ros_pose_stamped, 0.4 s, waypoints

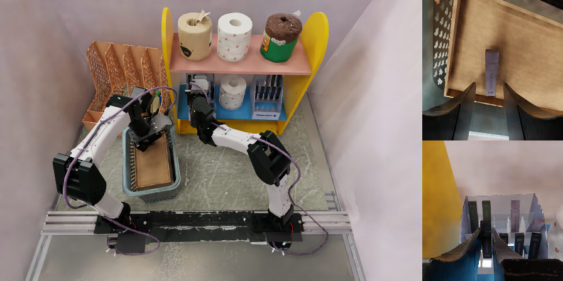R 481 23 268, 99 6 13, 7 -100 -3, 13. L 265 228 165, 8 -15 -99, -88 -47 0, 35. Camera -178 -8 951, 51 -3 -86, -1 -100 3
right_pose: {position: {x: 0.4809, y: 0.0229, z: 0.2684}, orientation: {x: -0.659, y: -0.009, z: -0.751, w: 0.036}}
right_gripper: {position: 0.0125}
left_pose: {position: {x: 0.2650, y: 0.2277, z: 0.1651}, orientation: {x: 0.855, y: -0.511, z: 0.074, w: 0.044}}
left_gripper: {position: 0.0351}

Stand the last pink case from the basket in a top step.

right_pose: {position: {x: 0.4815, y: 0.0235, z: 0.2632}, orientation: {x: -0.663, y: -0.012, z: -0.748, w: 0.033}}
right_gripper: {position: 0.0000}
left_pose: {position: {x: 0.2652, y: 0.2281, z: 0.1649}, orientation: {x: 0.855, y: -0.511, z: 0.073, w: 0.043}}
left_gripper: {position: 0.0038}
